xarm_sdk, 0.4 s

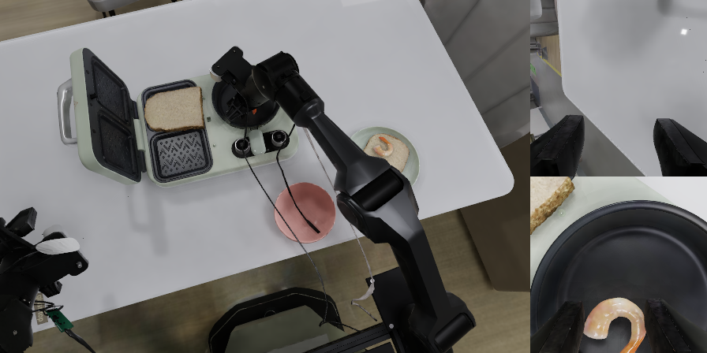R 545 -61 83, 36 24 -90, 56 -83 0, 41. L 326 338 196, 77 11 -63, -63 -6 -77, 49. Camera 146 -15 763, 30 -7 -95, -25 -97 -1
right.set_servo_cartesian([544.6, -60.6, 83.0, 179.9, -25.7, 34.1])
right.set_gripper_position(419)
left.set_servo_cartesian([326.1, 337.6, 195.6, -129.3, 1.2, -83.1])
left.set_gripper_position(496)

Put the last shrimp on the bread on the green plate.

right.set_servo_cartesian([540.6, -95.3, 104.5, 180.3, -27.3, 29.3])
right.set_gripper_position(404)
left.set_servo_cartesian([326.1, 337.4, 195.7, -129.3, 1.2, -83.1])
left.set_gripper_position(503)
